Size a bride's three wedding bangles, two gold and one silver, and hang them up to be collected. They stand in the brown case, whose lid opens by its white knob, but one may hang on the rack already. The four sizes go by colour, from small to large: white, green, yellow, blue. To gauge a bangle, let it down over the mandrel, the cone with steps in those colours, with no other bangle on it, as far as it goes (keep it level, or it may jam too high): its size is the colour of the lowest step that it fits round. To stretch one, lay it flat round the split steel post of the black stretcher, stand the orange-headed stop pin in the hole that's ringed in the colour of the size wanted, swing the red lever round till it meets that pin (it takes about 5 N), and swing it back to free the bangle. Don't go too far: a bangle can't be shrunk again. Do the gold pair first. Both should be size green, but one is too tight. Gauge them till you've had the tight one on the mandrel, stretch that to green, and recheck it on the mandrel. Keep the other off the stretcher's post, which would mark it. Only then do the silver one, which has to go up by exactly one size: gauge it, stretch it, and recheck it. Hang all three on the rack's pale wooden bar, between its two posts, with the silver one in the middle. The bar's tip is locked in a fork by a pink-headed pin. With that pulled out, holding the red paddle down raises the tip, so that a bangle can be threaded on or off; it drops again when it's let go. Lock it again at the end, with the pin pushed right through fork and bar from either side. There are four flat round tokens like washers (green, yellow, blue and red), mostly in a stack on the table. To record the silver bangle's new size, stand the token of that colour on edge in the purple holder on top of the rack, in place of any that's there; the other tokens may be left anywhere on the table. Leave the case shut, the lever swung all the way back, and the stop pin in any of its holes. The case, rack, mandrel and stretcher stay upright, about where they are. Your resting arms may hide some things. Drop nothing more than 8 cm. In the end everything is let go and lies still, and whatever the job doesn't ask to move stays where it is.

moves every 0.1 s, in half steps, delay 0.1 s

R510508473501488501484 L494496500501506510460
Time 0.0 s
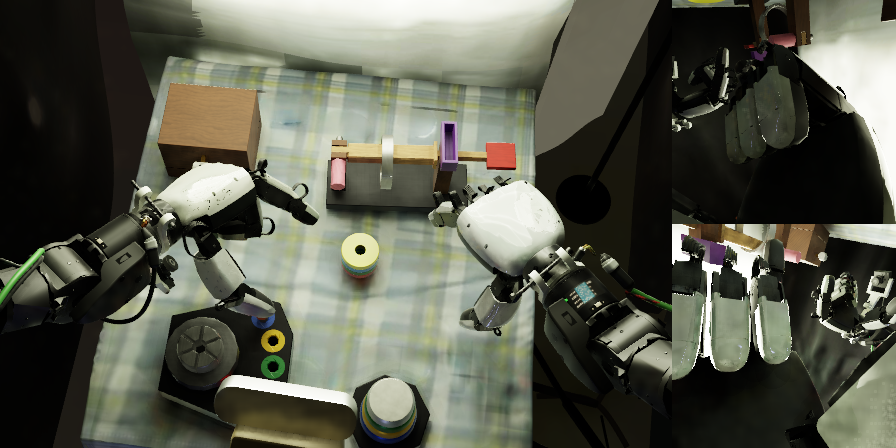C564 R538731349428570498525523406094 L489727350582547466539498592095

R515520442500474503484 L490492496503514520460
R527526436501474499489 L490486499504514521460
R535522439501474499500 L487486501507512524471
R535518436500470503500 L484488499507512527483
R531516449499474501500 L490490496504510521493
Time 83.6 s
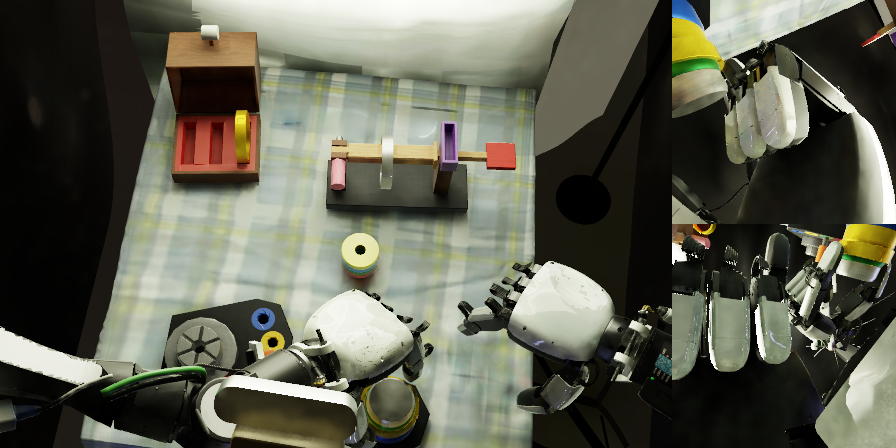C564 R549737323432565467561525425079 L517737313545582466560500580067

L500500500500500500507
L500500500500500500506
L500500500500500500505
L500500500500500500505
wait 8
L499502499
L500506497503500500500
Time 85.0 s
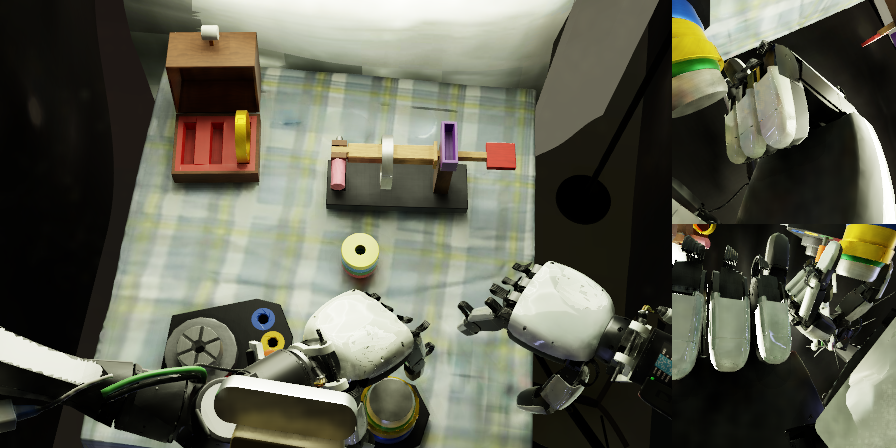C564 R549737323432565467561525425079 L517737313545582466560500580071

L500506497
L501502496
L500500497
hold
L500500500500500500476
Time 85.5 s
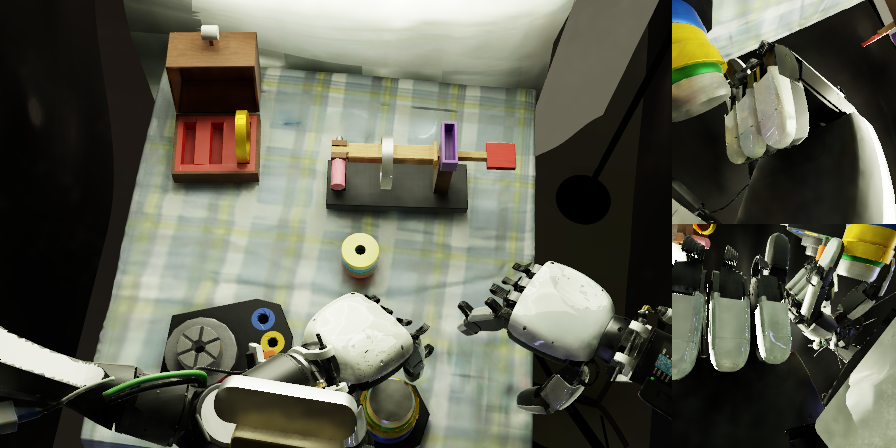C564 R549737323432565467561525425079 L517737313545583467560499580071

L500500500500500500476
L500500500500500500484
L500500500500500500492
L500500500500500500492
L500500500500500500493
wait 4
L500470500
L501440499
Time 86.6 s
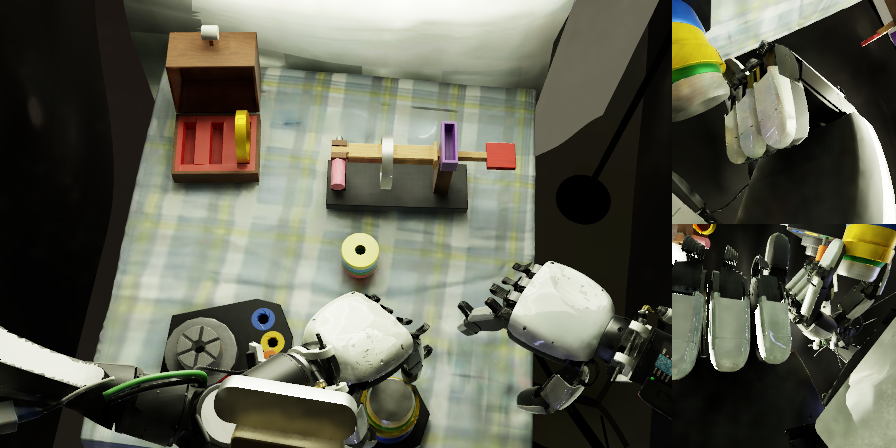C564 R549737323432565467561525425079 L517737313545583467560499580061

L480430517500490494490
L458434540499480490490
L436462558499474496490
L432482565501472499490
L432494562500474500490
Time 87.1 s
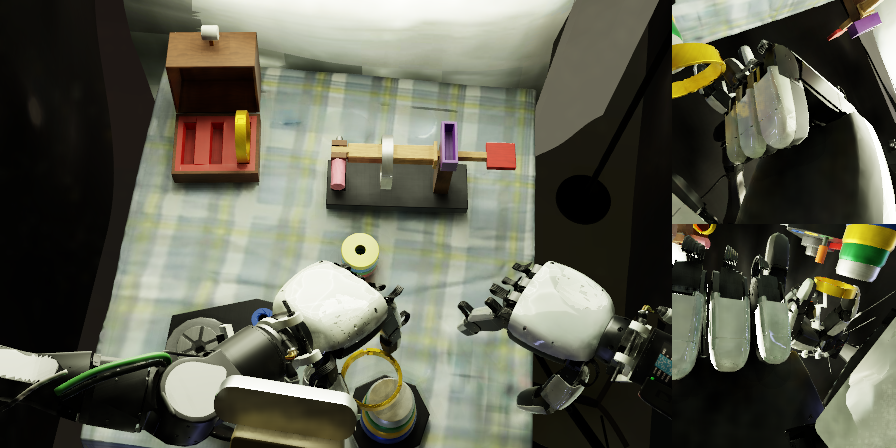C564 R549737323432565467561525425079 L510725319551581471551499586061

L452496542500482500490
L452502542501482501490
L448506550500480503490
L438508557500478503490
L452504545500482503490
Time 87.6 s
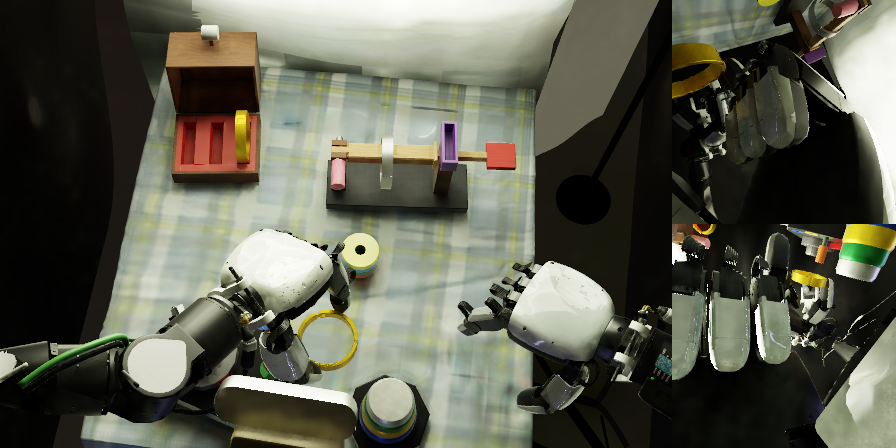C564 R549737323432565467561525425079 L499725329556580478536500593061

L451508544500482503490
L448508547499480501490
L438512554501478504490
L451508544501482504490
L451510541501484504490
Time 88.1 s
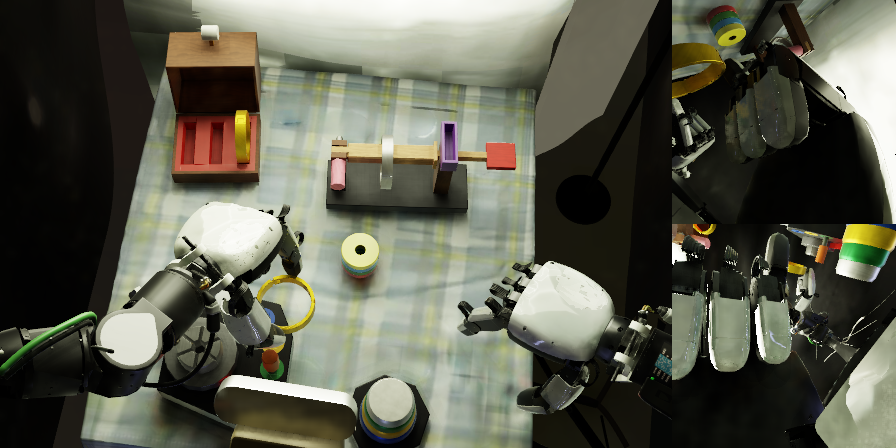C564 R549737323432565467561525425079 L487727339557581486522501598061

L446512545501480501490
L438516551500478503490
L449512542501482504490
L451512541501482504490
L448518544501478504490
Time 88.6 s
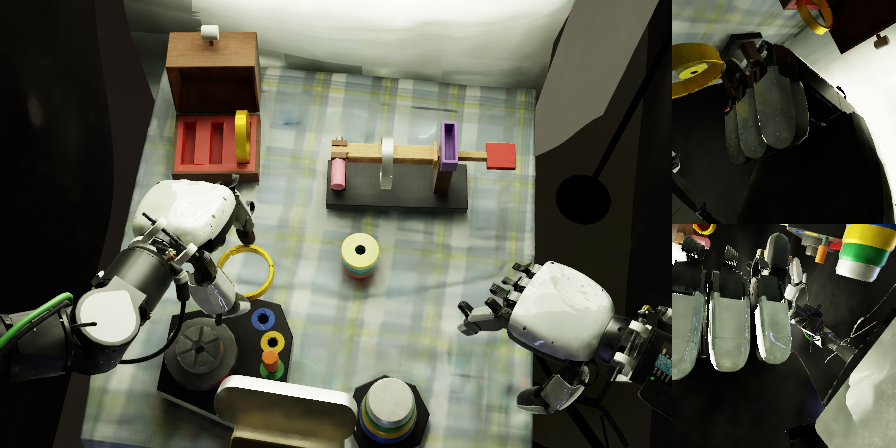C564 R549737323432565467561525425079 L476730349557582495507501600061

L442522550503476503490
L455516540503482503490
L456520535501482504490
L456526538501478504490
L456530538501476504490
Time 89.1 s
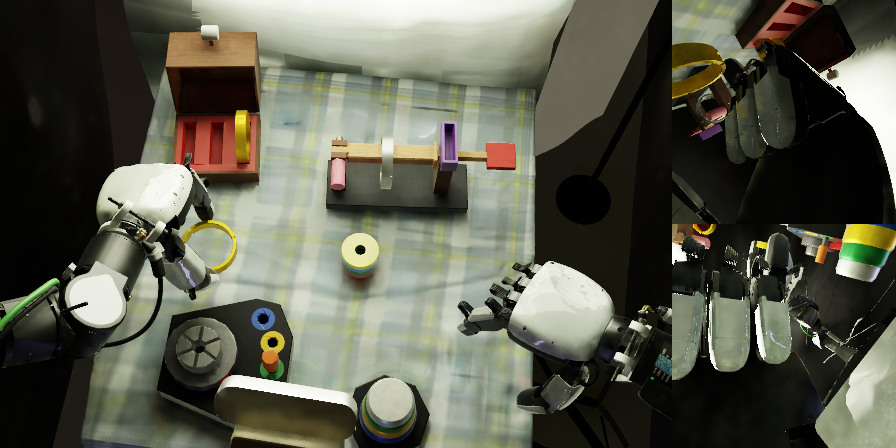C564 R549737323432565467561525425079 L465735358555583505490500599061

L468522530501482504490
L483528517500490503490
L493532510
L496534504
L494528503501498501490
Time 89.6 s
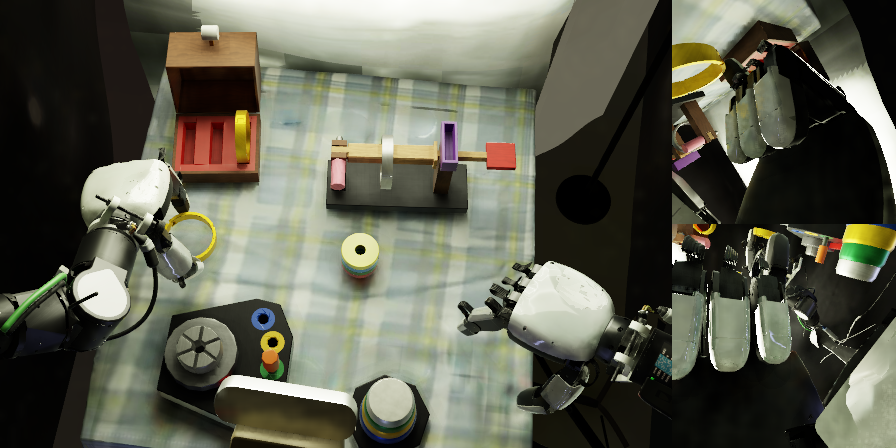C564 R549737323432565467561525425079 L459741363553584512479500598061

L496520504
L499516501
L501514501
L500516500
L500516500
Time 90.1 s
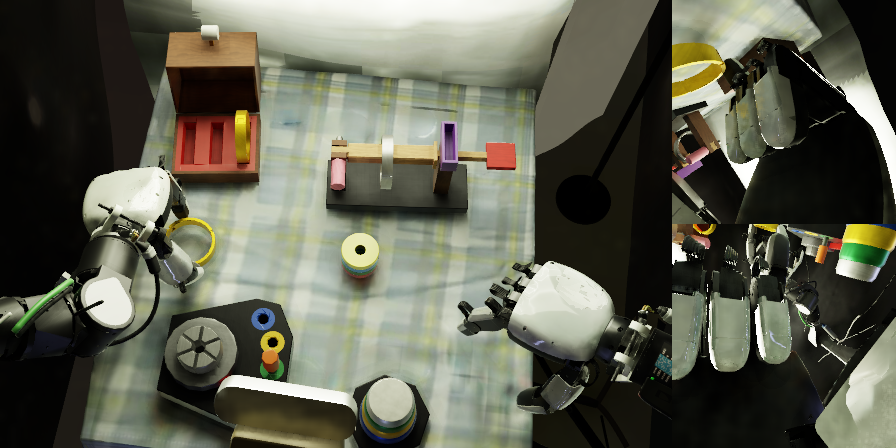C564 R549737323432565467561525425079 L458746363553584513478499598061

L501516501
L501510501
L501504501
hold
hold
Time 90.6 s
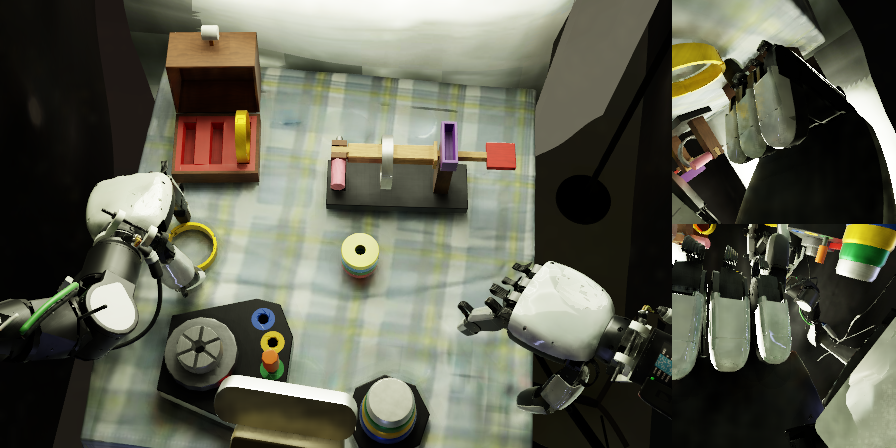C564 R549737323432565467561525425079 L458748363553584512478499598061

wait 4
R496496521503516500460 L500500500500500500521
R492492542504534499460 L500500500500500500521
R487490544501540499460 L500500500500500500513
R487486541500538500460 L500500500500500500509
R487486541499538501463 L500470500500500500507
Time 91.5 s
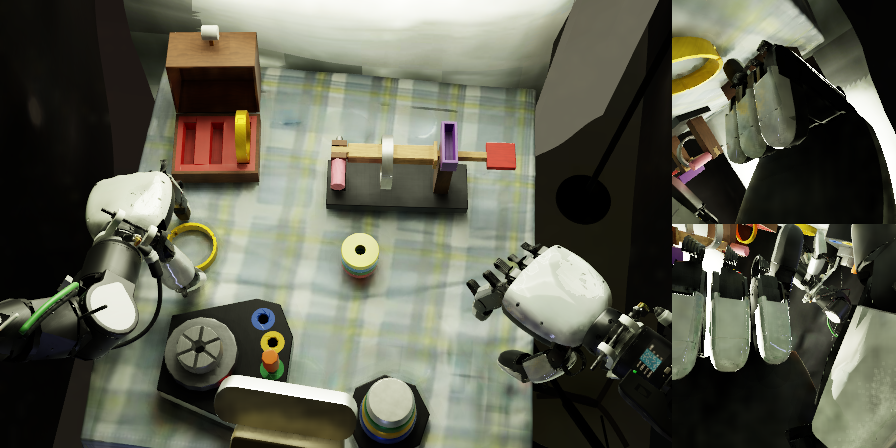C564 R548736331427567484543526414033 L458748364552584513478499598069

R489486545499540501476 L501442499499500499506
R489482548499540501492 L514436506501514501505
R487480550497538503500 L523448511504526507500
R487474555496538504500 L531462511506534508500
R490472561496538504500 L535468510506536508500
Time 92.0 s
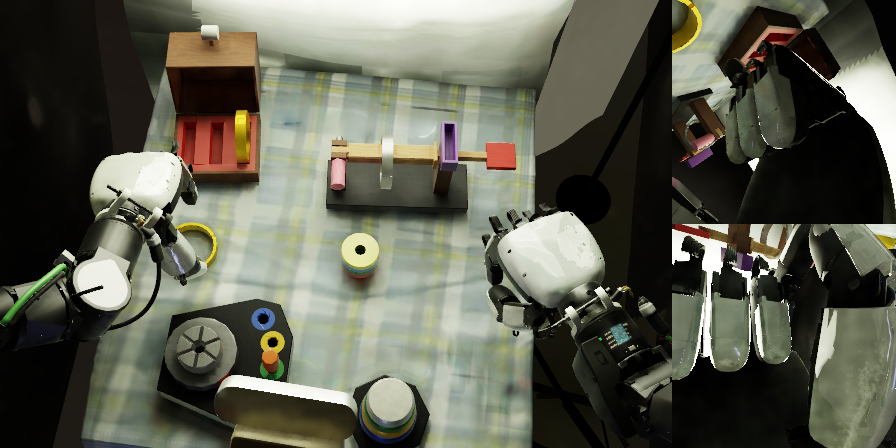C564 R548733345427568511510526404000 L461738364549587507491498600071

R489468565494534506500 L531474508507534510500
R489468565493532510500 L528474511507532510500
R484474547494520511500 L518482507504524507500
R489478551493518510500 L520482508504522504500
R503478565490524507500 L523484508506524506500
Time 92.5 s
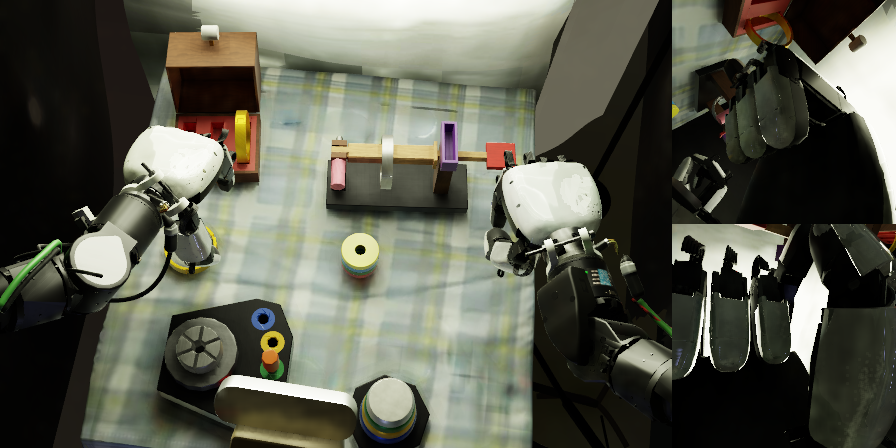C564 R548727359431567527482521404000 L469733366542591499519493598071

R500474568494524511500 L523484508506524506500
R501480569494524511500 L527484507504526507500
R507490572489526508500 L534482506506530508500
R506492562492520508500 L531484506504524504500
R503500562487522510500 L534484506506528503500
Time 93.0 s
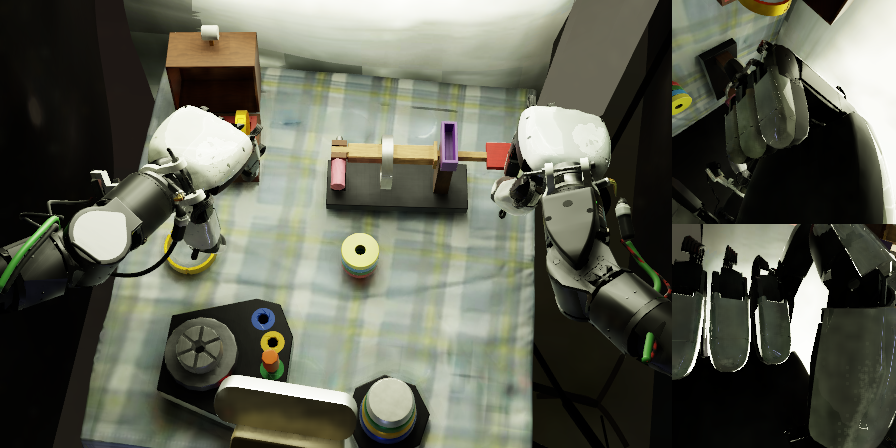C564 R552724374435567536460511409000 L474729368535594495540490591071

R507512561479528507500 L538482507508534508500
R500506545487520507500 L542480506510538510500
R490498524499506504500 L548478503508538506500
R490500507 L544480501508540508500
R496500501 L540482503508540508500
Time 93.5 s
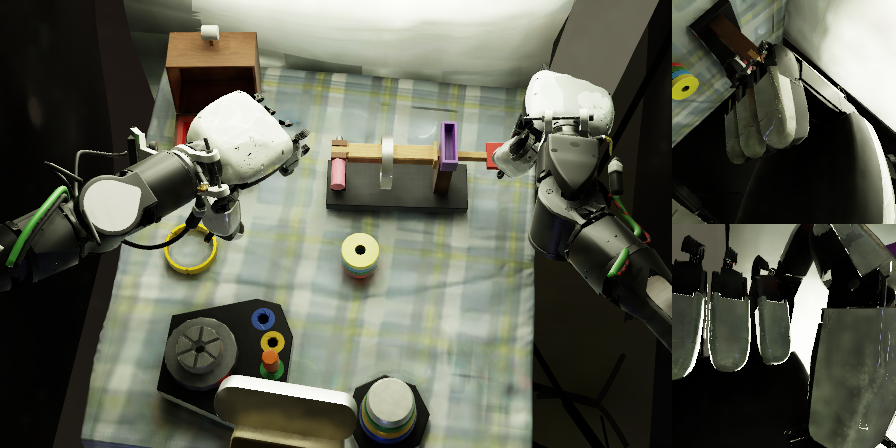C564 R554725383438568539448500415000 L483725369525597494566488574071

L540482503508538508500
L538484501508538508500
L538488501511540508500
L538490501508538508500
L537494500507538510500
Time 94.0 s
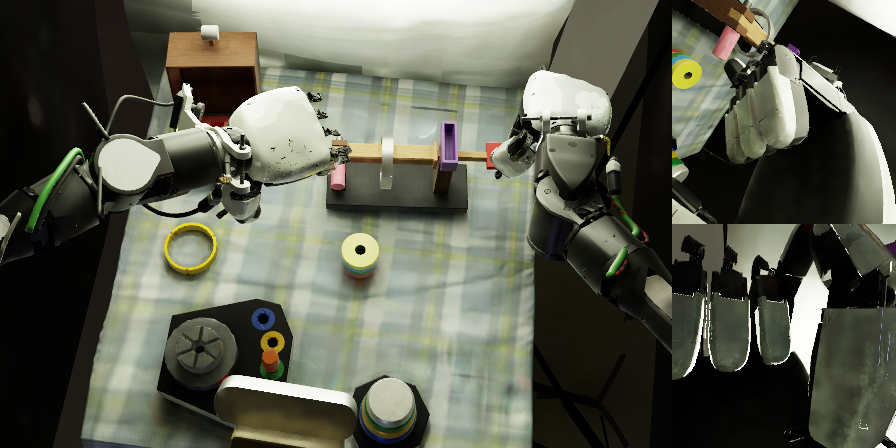C564 R553725383438568538448500415000 L491722370514599496588489546071

L538494501510538510500
L540498500510538510500
L538500501510538510500
L540502500510540510500
L540502500508538508500
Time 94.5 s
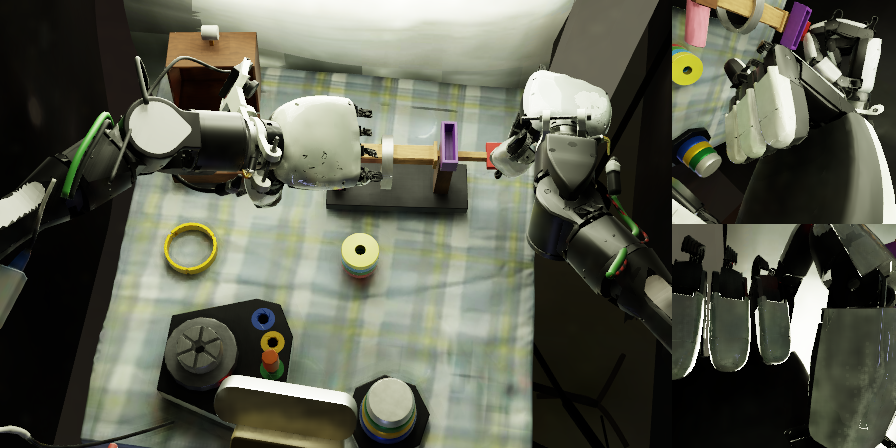C564 R553725383438568538448500415000 L499721371504600503599495515071

L528502497504524507500
L517508503501512504500
L511512506501508501500
L506514508
L504516504499504501500
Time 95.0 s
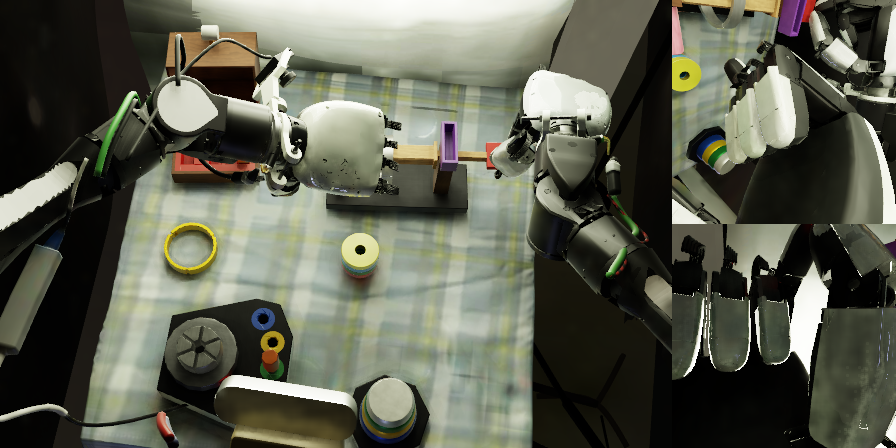C564 R553725383438568538448500415000 L503722372501600507600499499071

L504516504500506503500
L506516506
L507514504500504500500
L506508500
L503504497
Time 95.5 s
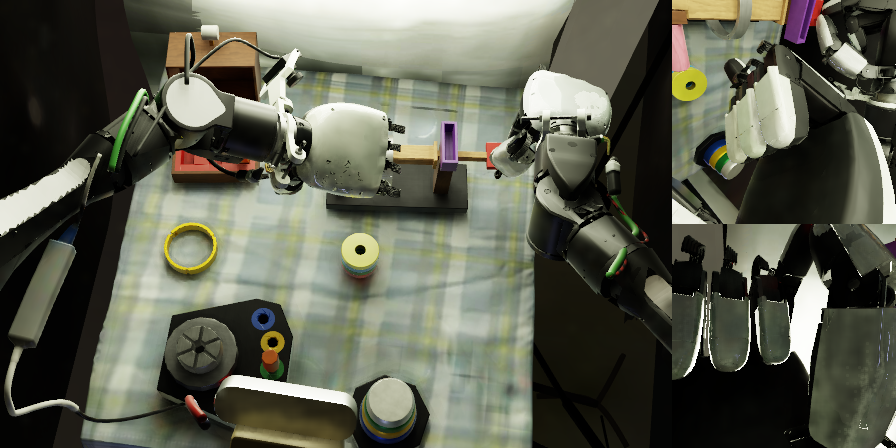C564 R553725383438568538448500415000 L504726374500600508600500496071

hold
hold
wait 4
L499508504500500500463
L500514508500500500463
L497516508499500501476
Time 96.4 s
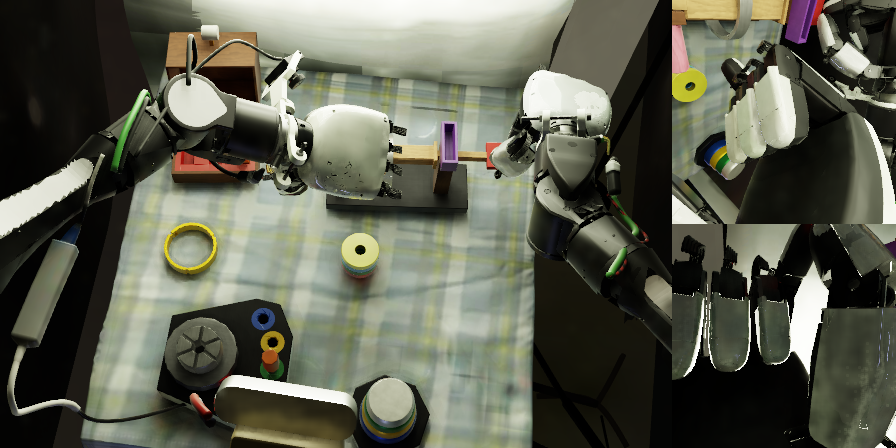C564 R553725383438568538448500415000 L504727374500600508600500495055

L500514508499500501491
L501514510
L501514510
L500514508
L500508506
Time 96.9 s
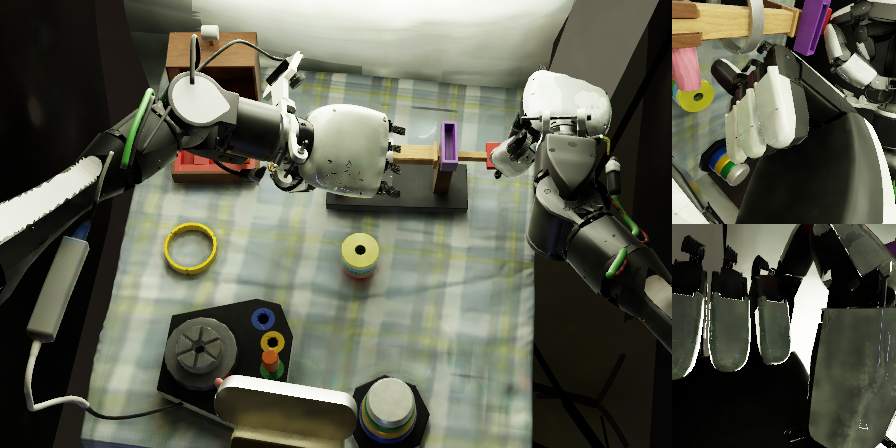C564 R553725383438568538448500415000 L504730376500600507600500495039

L500504503
hold
hold
hold
L499500501500500500463
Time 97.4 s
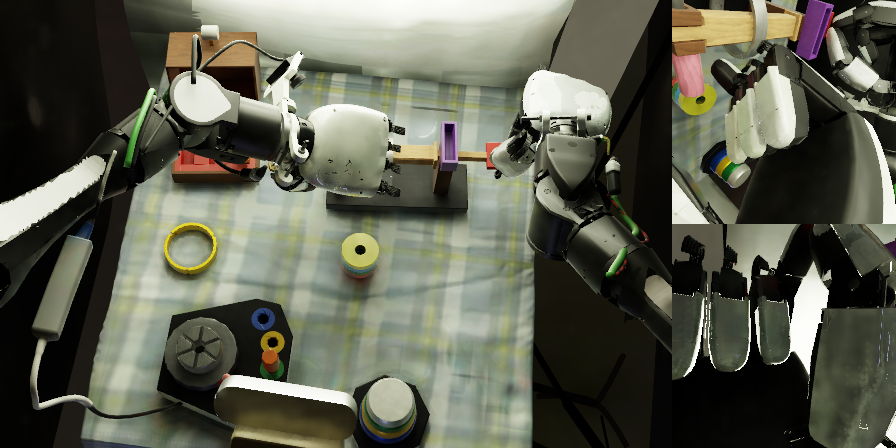C564 R553725383438568538448500415000 L504731377500600507600501495039

L500500500501500499463
L500500500500500500479
L499500501500500500490
L499500501500500500490
L500500500500500500490
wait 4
L500500492
L499500484
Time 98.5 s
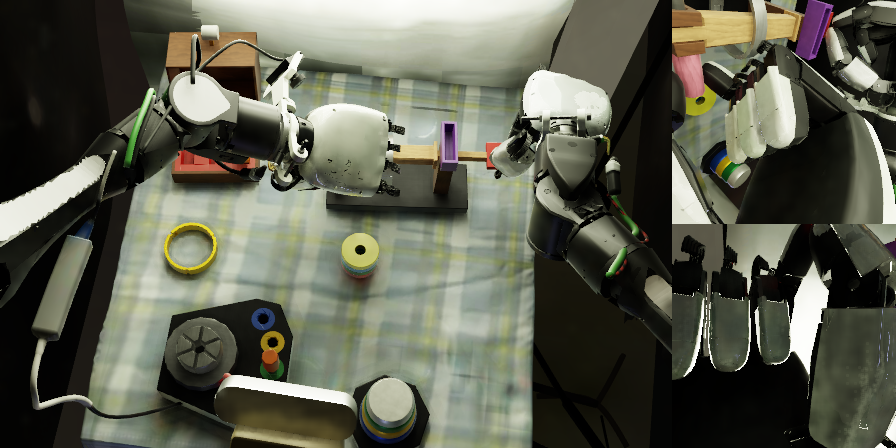C564 R553725383438568538448500415000 L504731377500600507600500495014

L499500473
L497500466
L497500466
L499500479
L500500483
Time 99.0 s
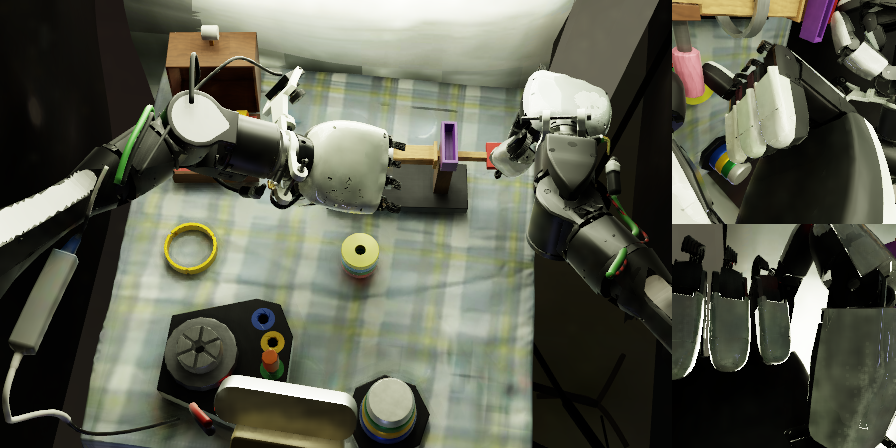C564 R553725383438568538448500415000 L504731372500600508600500495014

L500500483
L499500482
L499500482
L499500482
L499498484
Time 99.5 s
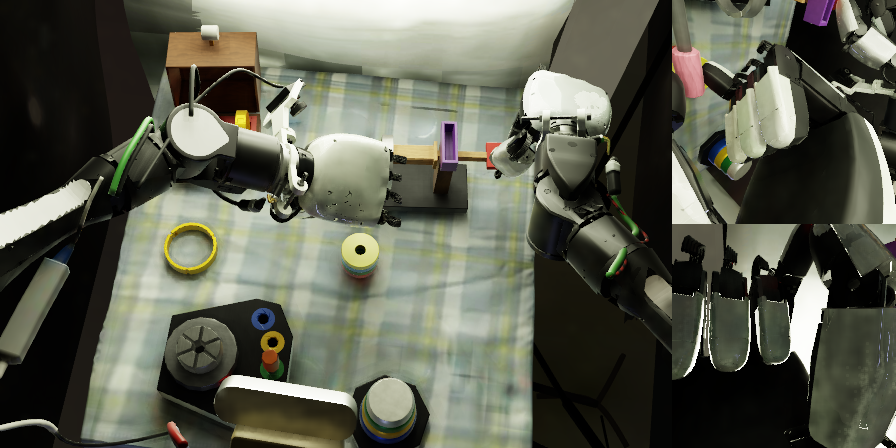C564 R553725383438568538448500415000 L505731367500600507600500494014

L496498493
L496498499
L496500501
L497500503
hold
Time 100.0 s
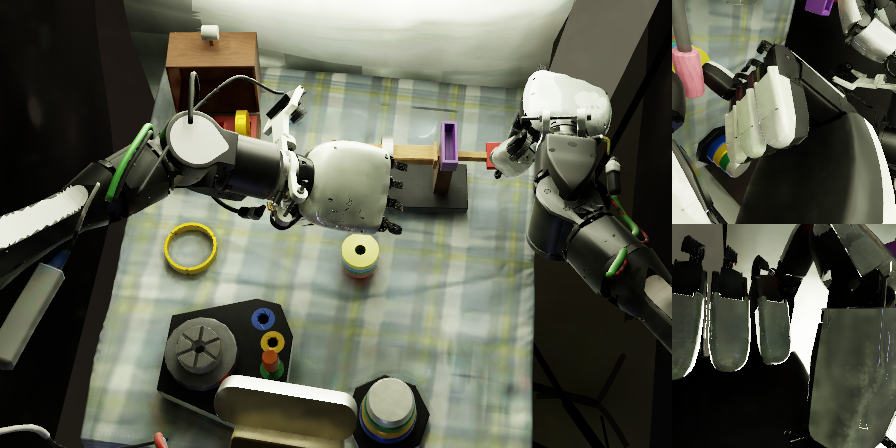C564 R553725383438568538448500415000 L505731366500600507600500495014

L497500503
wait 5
L492494492
L484488482499500499490
L462508479496500499490
L445530482494498500490
L443538486493498501490
L446542489493498504490
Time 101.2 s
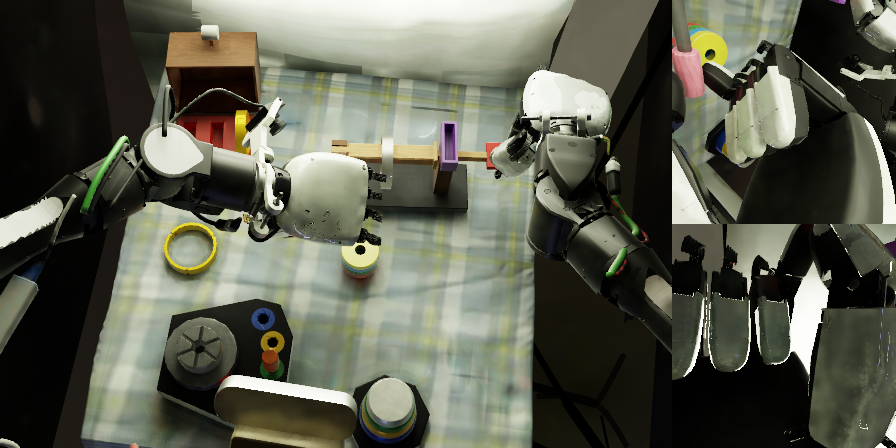C564 R553725383438568538448500415000 L498733362501600505600499495014

L455542489494498503490
L462540487496498501490
L472528492496498501490
L484524496
L496524499
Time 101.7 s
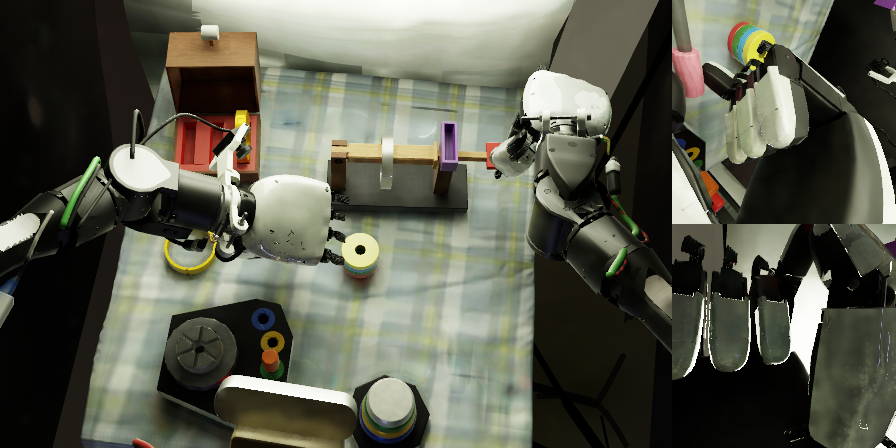C564 R553725383438568538448500415000 L489742360500600502600500496014

L500526497
L503524497
L507518496
L506514497
L506516497
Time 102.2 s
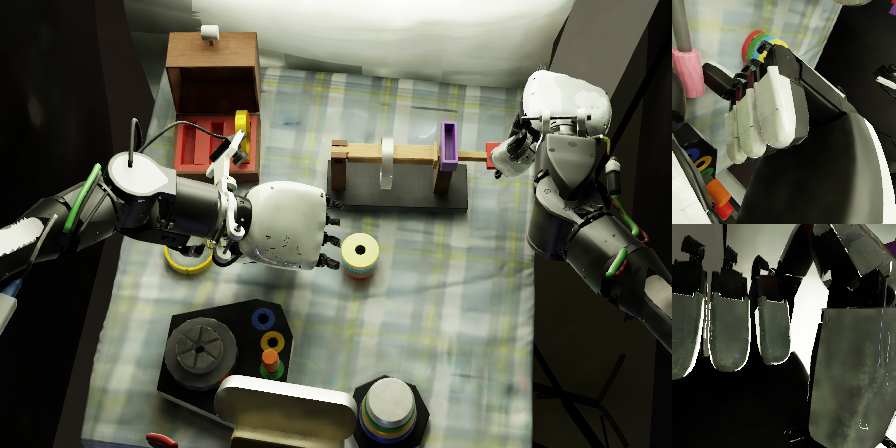C564 R553725383438568538448500415000 L488746361500600502600500497014

L504518496
L504516496
L504510496
L506504497
L506502497
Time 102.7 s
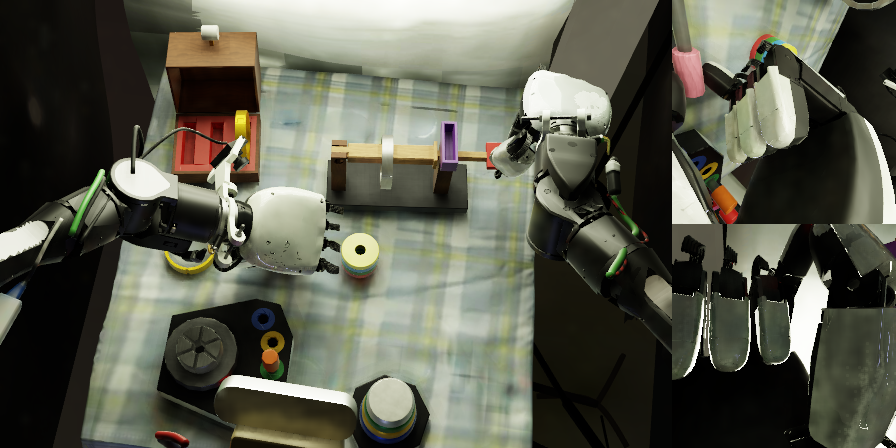C564 R553725383438568538448500415000 L488749360500600502600500497014

L506502497
L506500497
L506500497
L504500499
hold
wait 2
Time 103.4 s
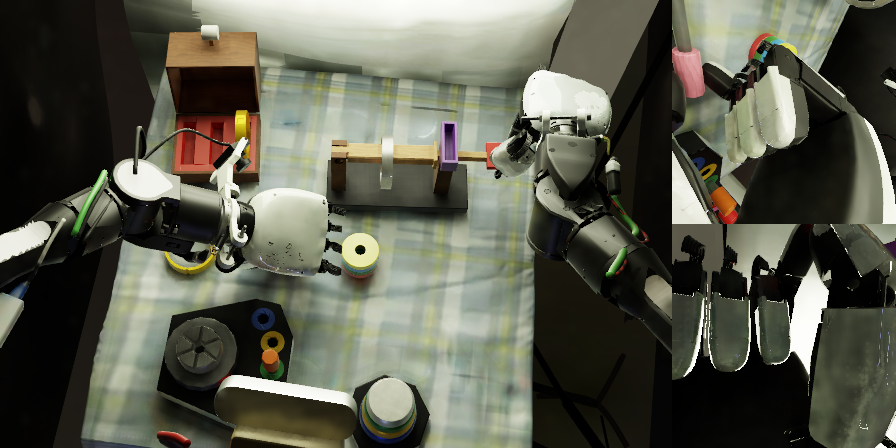C564 R553725383438568538448500415000 L489749360500600502600500496014

L500500500499500501520
L500500500499500501520
L501500501500500500516
L500500500500500500509
L500500500500500500507
L500500500500500500505
